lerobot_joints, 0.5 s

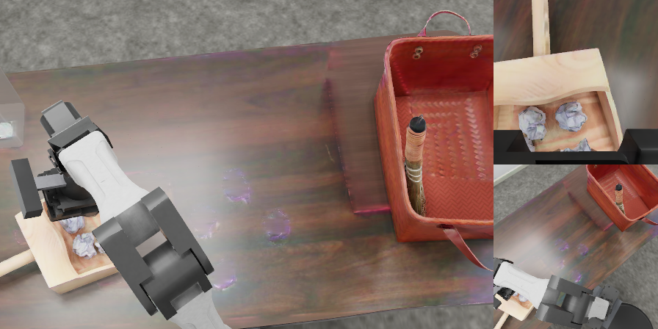R joints 12 114 85 -53 -27 -75, 377 120 52, 3 46 -89, 100 -2 2, 34. Camera -55 8 1050, 36 -16 -92, -41 -91 0
{"j1.pos": 12.1, "j2.pos": 114.1, "j3.pos": 85.0, "j4.pos": -52.8, "j5.pos": -26.6, "j6.pos": -74.8, "grip.pos": 46}

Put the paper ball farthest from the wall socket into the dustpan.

{"j1.pos": 12.5, "j2.pos": 116.4, "j3.pos": 82.3, "j4.pos": -49.1, "j5.pos": -26.7, "j6.pos": -74.6, "grip.pos": 43}
